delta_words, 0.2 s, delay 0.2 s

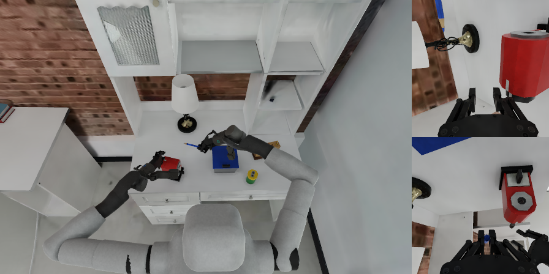R -26 993 622, -62 76 20, -30 1 -95, 7. L -211 1012 582, 26 54 80, -16 84 -52, 27. Camera 1195, 1 82 57, 100 -1 0

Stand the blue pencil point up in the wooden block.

R down 4 near 5 tipnear 1 close 7 L right 54 up 21 away 11 cw 1 open 1
